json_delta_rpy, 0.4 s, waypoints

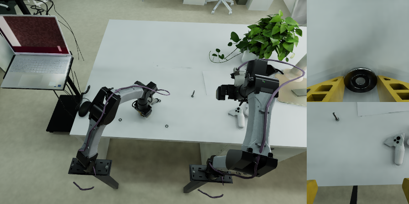R 279 -354 315, 47 -1 -88, -1 -100 1, 94. L 335 63 12, -1 1 -100, -59 -80 0, 36. Camera -186 -18 935, 55 2 -83, 5 -100 1

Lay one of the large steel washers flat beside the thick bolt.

{"left": {"position": {"x": 4.4, "y": -3.9, "z": 28.1}, "rotation": {"roll": -2.1, "pitch": -3.0, "yaw": 0.1}, "grip": 0.32}}
